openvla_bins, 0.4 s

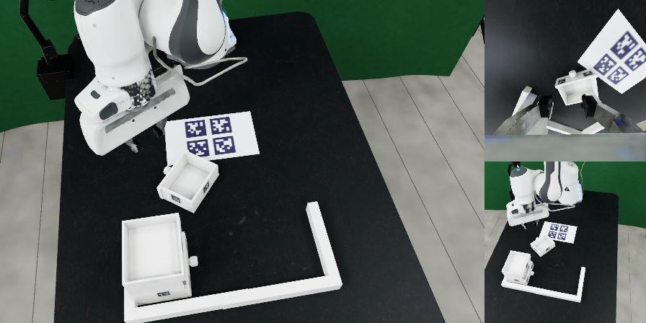R -180 -45 793, 7 65 75, 74 -54 40, 39. Camera 776, 0 -55 -83

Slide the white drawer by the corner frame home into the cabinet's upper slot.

128 138 143 130 111 108 128
